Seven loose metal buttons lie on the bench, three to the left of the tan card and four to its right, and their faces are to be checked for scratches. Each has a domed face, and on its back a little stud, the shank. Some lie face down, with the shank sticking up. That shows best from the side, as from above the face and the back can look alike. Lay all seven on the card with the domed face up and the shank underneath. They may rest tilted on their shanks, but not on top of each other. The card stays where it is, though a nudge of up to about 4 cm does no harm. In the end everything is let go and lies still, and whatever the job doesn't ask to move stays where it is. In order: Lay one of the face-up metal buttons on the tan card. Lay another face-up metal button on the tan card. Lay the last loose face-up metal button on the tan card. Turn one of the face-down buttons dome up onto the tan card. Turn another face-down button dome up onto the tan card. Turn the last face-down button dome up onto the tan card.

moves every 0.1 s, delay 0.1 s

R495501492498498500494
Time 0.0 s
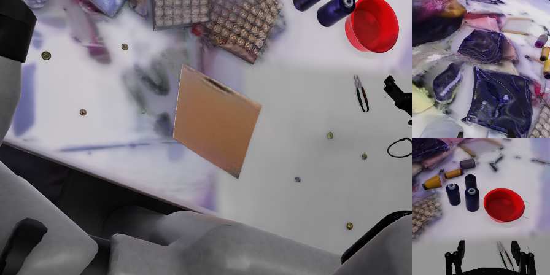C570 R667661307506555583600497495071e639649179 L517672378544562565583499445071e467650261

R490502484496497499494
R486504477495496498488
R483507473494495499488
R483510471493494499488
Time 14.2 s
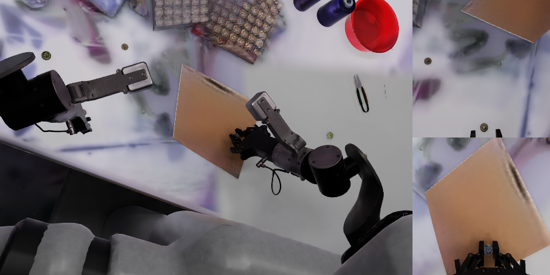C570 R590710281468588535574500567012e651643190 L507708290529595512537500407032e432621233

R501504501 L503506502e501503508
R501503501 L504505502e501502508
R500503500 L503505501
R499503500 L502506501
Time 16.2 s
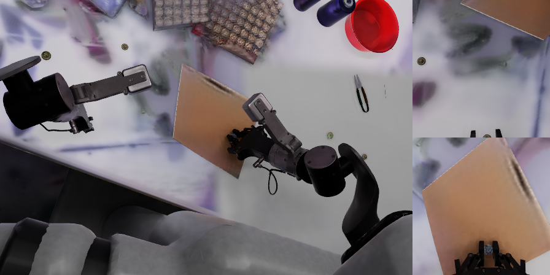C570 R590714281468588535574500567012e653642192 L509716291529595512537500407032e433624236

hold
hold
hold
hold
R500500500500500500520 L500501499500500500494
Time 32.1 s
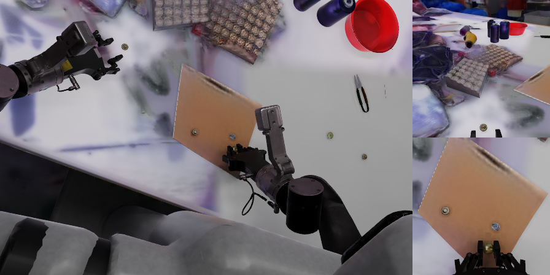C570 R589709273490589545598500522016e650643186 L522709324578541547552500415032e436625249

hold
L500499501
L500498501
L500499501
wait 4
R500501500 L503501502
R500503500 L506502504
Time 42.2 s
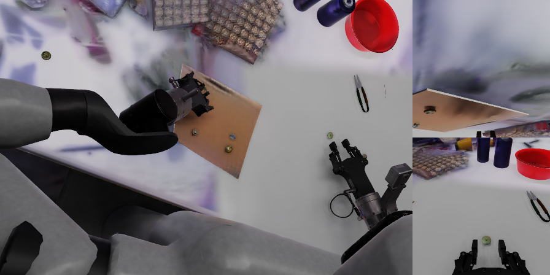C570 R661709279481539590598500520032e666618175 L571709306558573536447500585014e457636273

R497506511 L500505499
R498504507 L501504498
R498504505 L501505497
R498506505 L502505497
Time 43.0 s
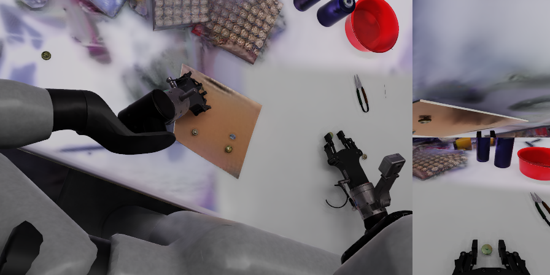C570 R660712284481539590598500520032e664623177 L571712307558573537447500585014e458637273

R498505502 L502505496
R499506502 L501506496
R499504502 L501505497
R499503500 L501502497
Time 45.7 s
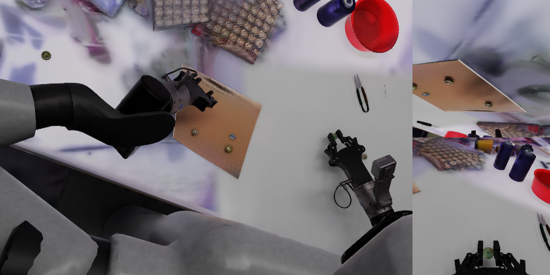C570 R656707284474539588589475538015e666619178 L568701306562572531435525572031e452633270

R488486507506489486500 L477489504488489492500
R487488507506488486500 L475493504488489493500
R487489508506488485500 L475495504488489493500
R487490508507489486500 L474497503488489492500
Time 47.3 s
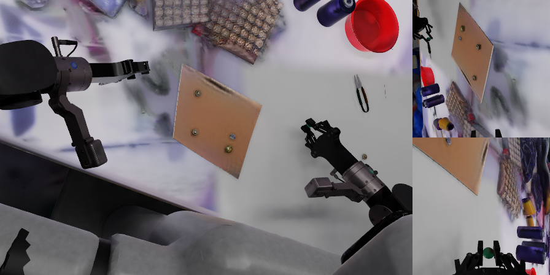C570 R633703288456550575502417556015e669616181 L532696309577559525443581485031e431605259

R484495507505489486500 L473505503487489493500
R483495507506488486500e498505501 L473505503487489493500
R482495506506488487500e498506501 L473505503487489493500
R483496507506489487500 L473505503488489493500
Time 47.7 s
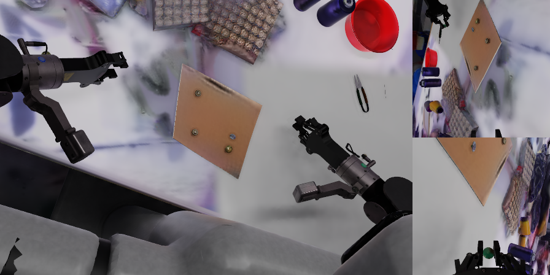C570 R627703290454555570475416549015e669617182 L522697310580554526457582461031e430601259

R483497506505489486500 L473506502488489493500
R483496507505488486500 L473506502487489493500
R483495507505488486500 L473506502487490493500
R484496507506488486500 L473506503487490493500
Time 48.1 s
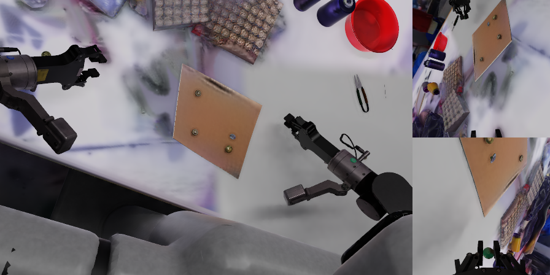C570 R620704290455560566450422537015e668619183 L513698311582550529474577441031e429599258

R483496507506488486500 L474507503487489494500
R483497506505489486500 L475507503487489493500
R483497507505489487500 L475507502487489493500
R483497506505488487500 L474508502487489493500
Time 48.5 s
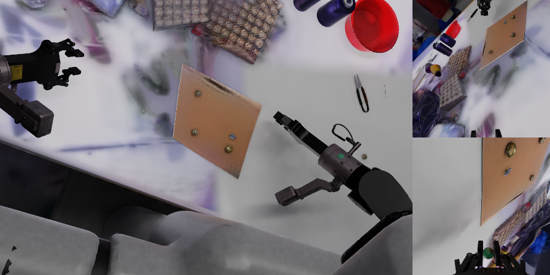C570 R614704292458565563430433523015e668621186 L503700313582547533492566425031e429600258

R483498506505488486500 L475509501487489493500
R483498506505488486500 L477509501488489493500
R483498506505488486500 L479509501488490493500
R483499506505488486500 L482509501487490492500
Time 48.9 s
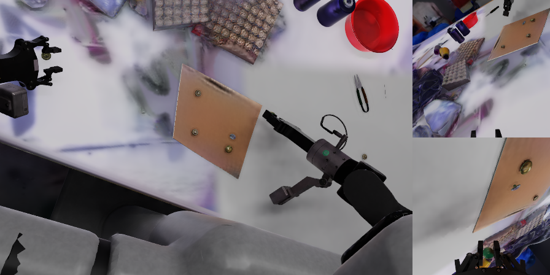C570 R609705293462570561414448505015e667625189 L494702314582544537512551415031e429602257

R483499506505489486500 L483508502487489492500
R485499506505489486500 L486507501487489493500
R485499506505488486500 L487507500487490493500
R491498505503493492500 L493504499493494495500
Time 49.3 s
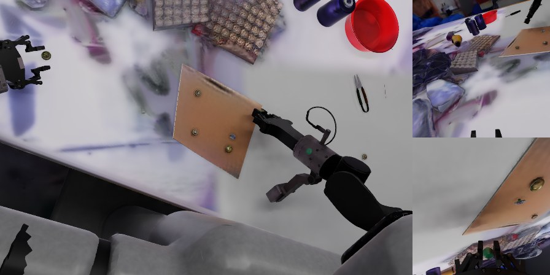C570 R603707294467574559406468488015e665628193 L488705314580542542530531410031e430605257

R492498504503493492500 L493505500493494496500
R494500504504491489500 L493504501491492494500
R493499504503493492500 L494504500493494496500
R495499504503493491500 L495504500492494496500
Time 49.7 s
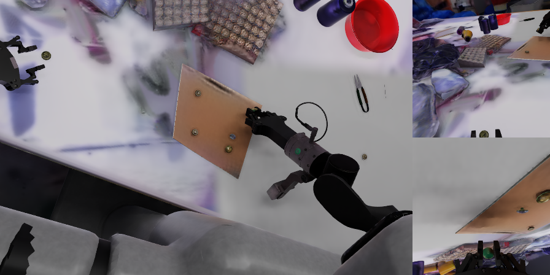C570 R600708295471575559405481476015e664630196 L485707315579541545541518411031e430606257

R495499504504491488500 L493504500490492494500
R494498504504493491500 L495504499492493495500
R494499504503495494500 L495505499494495497500
R495500503502495493500 L495505500494495497500
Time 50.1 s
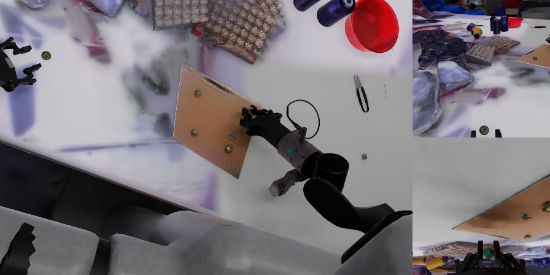C570 R598708295475576560406495466015e663631199 L483708315578541548550505414031e430607256

R497499503501497496500 L496503500496497498500
R499497504 L498502499e499503495
R501497503 Le499502495
R501497503
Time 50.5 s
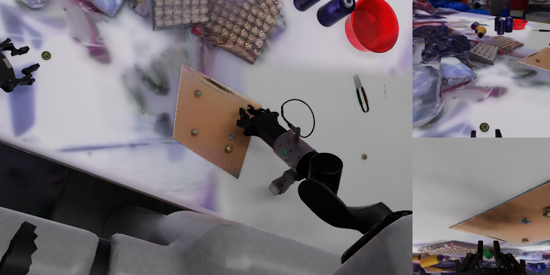C570 R597709295476577560407500463015e663632200 L482709315577541548553500415031e430608255

R501498503
R501498503
R501498502 L499499502
L500499502
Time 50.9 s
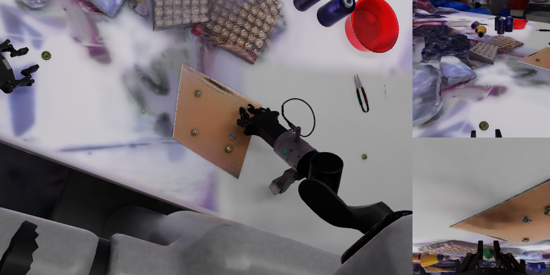C570 R597708296476577560407500463015e663632200 L482709314577541548553500415031e430608255

hold
hold
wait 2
R500501500 L502501501
R500503500 L504503503
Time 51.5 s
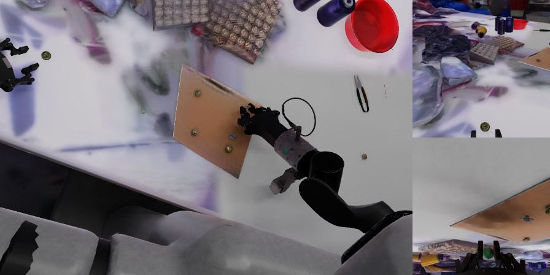C570 R597708296476576560407500463015e663632200 L482709315577541548553500415031e430608255

R500504500 L508504505
R500505500 L509503507
R500506499 L509503507
R500506499 L509504507
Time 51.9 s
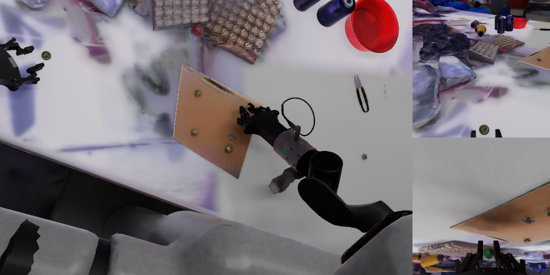C570 R597709296476576560407500463015e662633201 L485711316577541548553499415031e431610255

R500506499 L509505507
R499505499 L508504507
R499504499 L505503505
R499504499 L504503504
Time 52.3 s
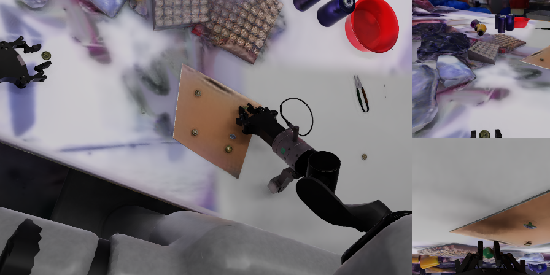C570 R597711296476576560407500463015e662633201 L488713318577541548553499415031e432613255

R500505499 L504504504
R500505498 L504502504
R500505498 L504503503
R500505499 L504504503
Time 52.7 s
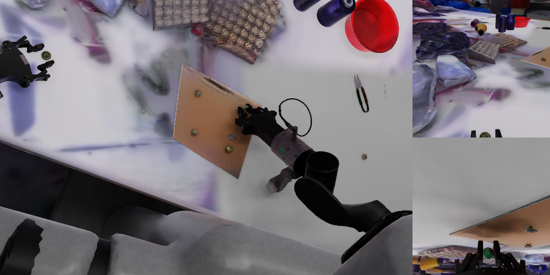C570 R597712296476576560407500463015e662633201 L489714319577541548553499415031e432615255

R500504499 L503503503
R500503499 L501502501
R499502499
R499502499
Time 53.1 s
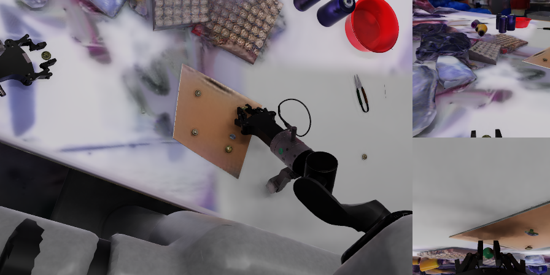C570 R597713296476576560407500463015e662634201 L490714320577541549553500415031e433616255

hold
R500501499
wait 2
R500500499500500499517 L500502499500500500494
R500500499500500499517 L500502499500500500494
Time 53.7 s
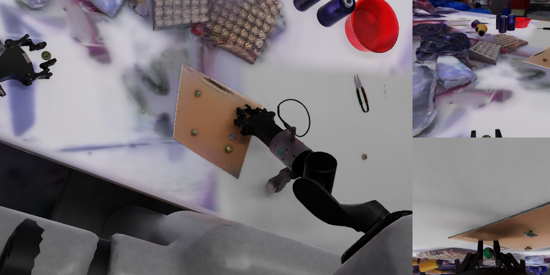C570 R597713296476576560407500463017e661634201 L490714320577540549553500415031e433616255

R500500500500500500513 L500502499500500500488
L500502499499500500488
R500499500 L500502499499500500488
R500498500 L501501498500500500490
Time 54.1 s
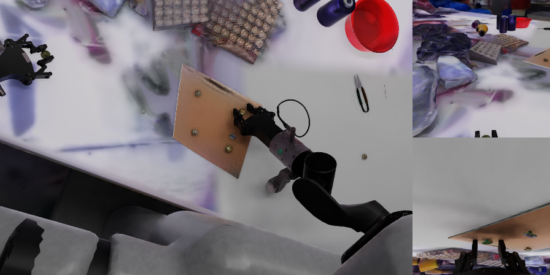C570 R597713296476576560407500463031e661634201 L490715320577540549554500416018e433616255

R500493500 L501496498500500500490
R501488500 L500491498499500500494
R502484501499503504500 L500486500503504503494
R503482501498507508500 L501485501508506505494
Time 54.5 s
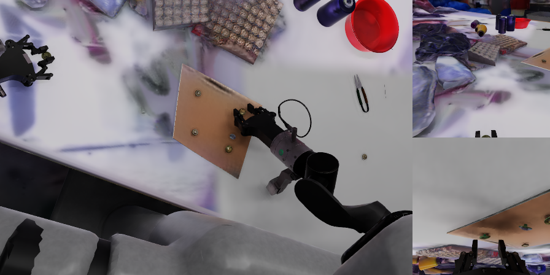C570 R596710295475577559407498463031e662633200 L490713319577541548553500415018e432614255

R508479500497510512500 L506483500512509506504
R510477497496511514500 L511482498513510507500
R517479496496511514500 L515483498513510507500
R519483494496511514500 L518485497513511507500
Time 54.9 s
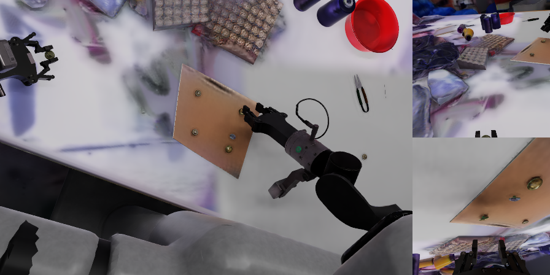C570 R598702295470575559405480477031e665629196 L493708318579542544540519410018e431609256

R524488493496512513500 L519489496513511507500
R525491492496512514500 L519490497513510507500
R526494491495511514500 L520491497513510507500
R528497491495511513500 L521492497514511507500
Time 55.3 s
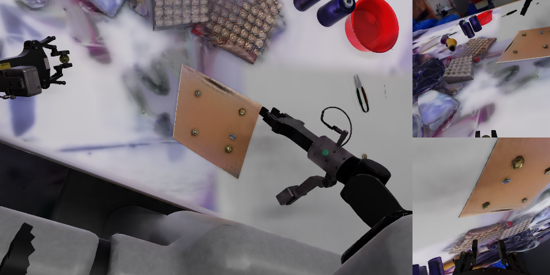C570 R606696292463571560409458494031e669621189 L500705315581544539522539411018e430606257

R528498491495512513500 L521493498514511507500
R528499491495512514500 L521493498513510507500
R528500491495511514500 L521493497513510507500
R529501491495511513500 L521494496513511507500
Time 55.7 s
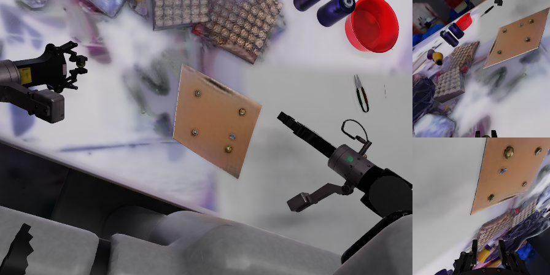C570 R616695289458567562421440511031e671612184 L508704313581547535503557418018e430605257

R528501491495512513500 L521494496513511507500
R528502491495512513500 L522494497513510507500
R527502490495512513500 L522495497513511507500
R527502490495511514500 L522495497513511506500
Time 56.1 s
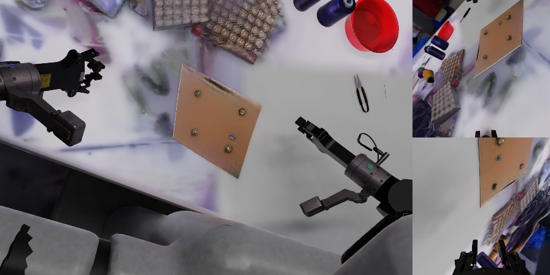C570 R625695286455562565438426528031e673606182 L516703310581550531483570430018e430605257

R527503490495511514500 L523496496513511506500
R529504491495512513500 L523496495513511507500
R527503491495512514500 L523496495513511507500
R527503490495511514500 L523496496513511506500
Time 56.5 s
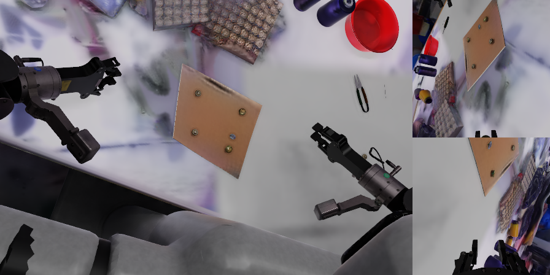C570 R635695282454556568461418541031e673603181 L523703308579554527464578449018e431607258

R527504490495511514500 L523496496513510506500
R527505490495511514500 L523497495513510507500
R526505491495512514500 L523497493513511507500
R526505491495512514500 L523497494512511507500
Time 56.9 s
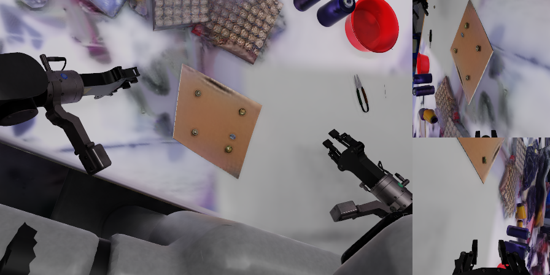C570 R645696279453551572487415551031e673602180 L531703306577558526449581471018e432610258

R525505491495511514500 L523498494512511507500
R525506491495511514500 L524498494513511506500
R525505491495512514500 L523498494513511506500
R525506491495512514500 L523499494512511507500
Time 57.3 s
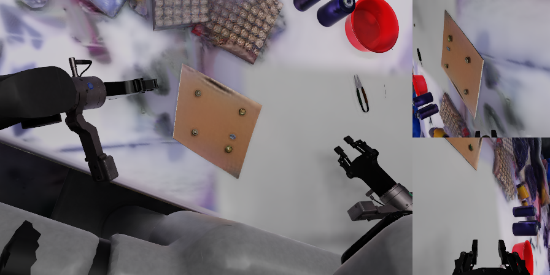C570 R655697276455546577513419557031e673603180 L539704303574562525437577495018e434614259

R525507490495511514500 L523499494512511507500
R524507491495511514500 L523498494512511507500
R525507491495511514500 L523499494513511507500
R524508491495511514500 L523499494513511507500
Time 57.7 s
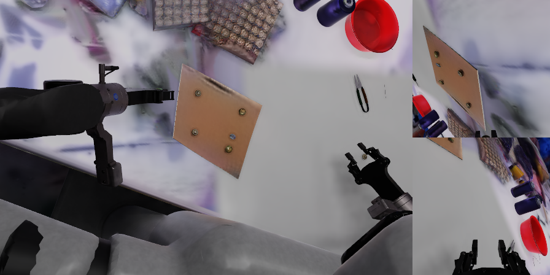C570 R665699273459542581539428558031e672606180 L547705301570566526429568519018e437620260

R524508492495511514500 L523500492512511507500
R523507492495511514500 L523500493512512507500
R522507493496512514500 L523500493512512507500
R519508494496511514500 L522501494512511507500e514519502
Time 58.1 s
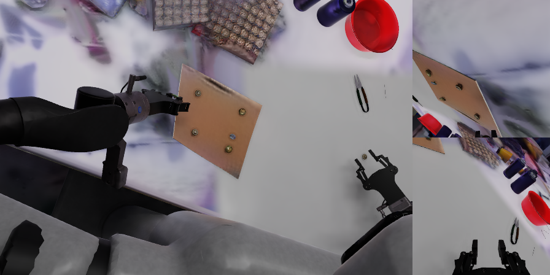C570 R674701269464539584563443553031e671610180 L555706299567569527427554542018e441627262

R516508494495511515500 L520501493512511507500e514518502
R515507495495511514500 L518501494512511507500
R512506496495511514500e495509496 L516502494512511508500
R511507496495511514500e495509495 L515501495512511508500
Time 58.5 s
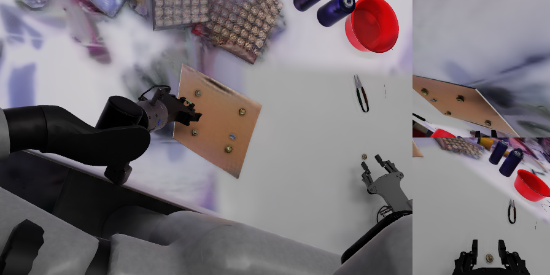C570 R681704267470538587581462545031e670614180 L562707297563572530430536561018e446633263

R507504497498506509500 L510500497507507504500
R505505496497506508500 L509500498507507504500
R507503499497509511500 L507502498510509506500
R504503498497506509500 L507501498507507504500
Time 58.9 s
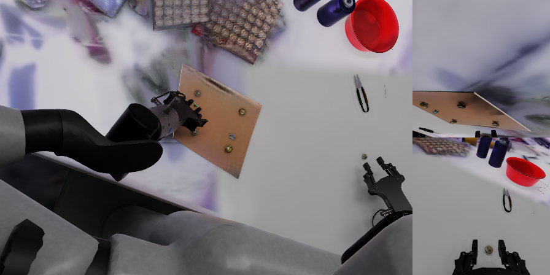C570 R684706266474538589591478536031e668616179 L566707296561573532435521573018e450636265

R504503498497506508500 L506502498507506505500
R506504498497509511500 L506502499510508507500
R503503498498507509500 L506501498508507505500
R503503498498505507500 L505501499506506503500
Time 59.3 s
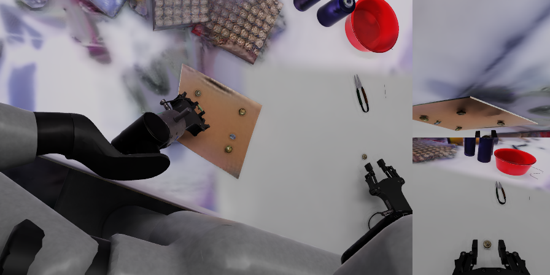C570 R687707265479538590596492526031e668616178 L568708295559573535442508581018e453637267

R503503498498505507500 L505502499506505504500
R502502499499503504500 L504502499503503503500
L502500500
hold
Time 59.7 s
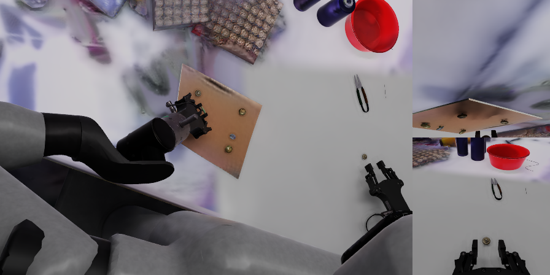C570 R688708265481539590598499521031e668616178 L570709294558573536446500584018e455638268

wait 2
R500502503 L500501500
R499503506 L500503500
R497504510 L500505500
R497505511 L501505500
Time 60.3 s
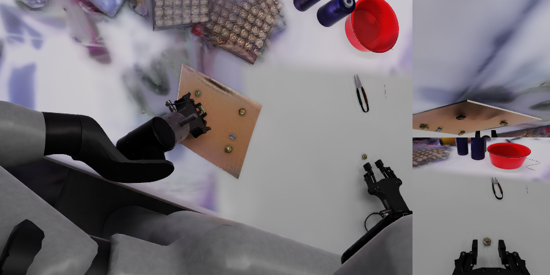C570 R687709266481539590598500521031e667618179 L570710295557573536446500584018e455638268

R498506511 L501505499
R499506509 L500505499
R500503506 L500504499
R499503505 L500504499
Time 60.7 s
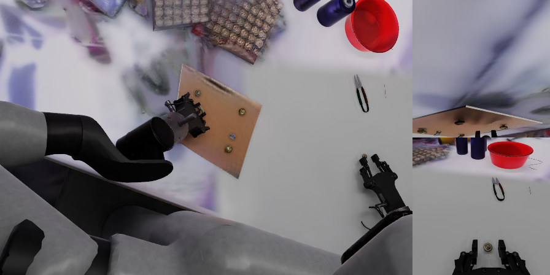C570 R686711270481539590598500521031e666621180 L570711295557573537446500584018e456639268

R499505505 L501505498
R499504504 L501504498
R500504504 L501504498
R499505504 L501505498
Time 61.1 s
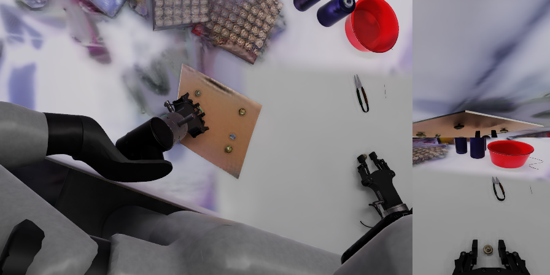C570 R686713271481538590598500521031e666623181 L570713295557573537446500584018e456639268

R499503503 L500504498
R499502501 L500502498
R499502499
R499502499
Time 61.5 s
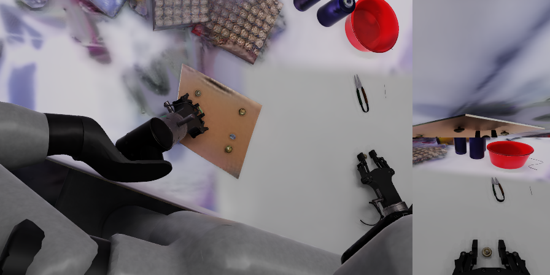C570 R686713272481538591598499521031e665624182 L570714295557573536446500584018e457640268

R499502499
R499502499
R499502499
R499502499
R499502499499500500494 L500500499500500500515
R499502499499500500494 L500500499500500500515
R498502499499499500488 L500500500500500500511
R498502498499499500488
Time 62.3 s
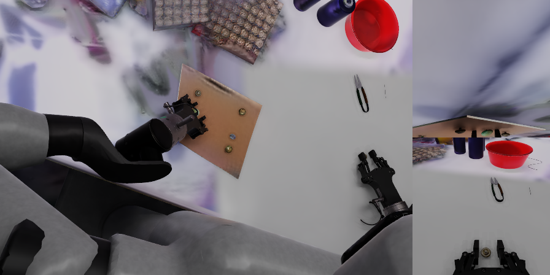C570 R687713272482538591598499520026e665624182 L570714294557573536446500584030e456640268

R498502498499499500488 L500498500
R498501498500500501490 L500497500
R499496498500500501492 L500493501
R499491499500500500493 L500489501
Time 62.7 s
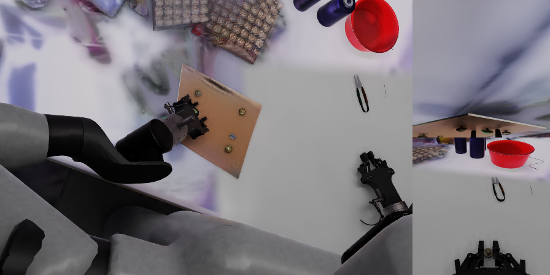C570 R686714272481538590598500521013e665623182 L570713294558573536447501585031e456640268

R500485500501497495495 L499489502
R499481501502493491495 L499491503
R494478503503490487504 L497492503
R490477504504489485500 L497490503
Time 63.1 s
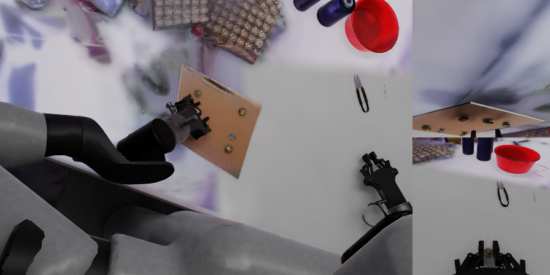C570 R684709272478540589596491528013e668618180 L570710294558573536447501585031e456639268

R483480505505489485500 L496490504
R480484505504489485500 L495491504
R477487505504489486500 L494492505
R478488506504489486500 L494492504
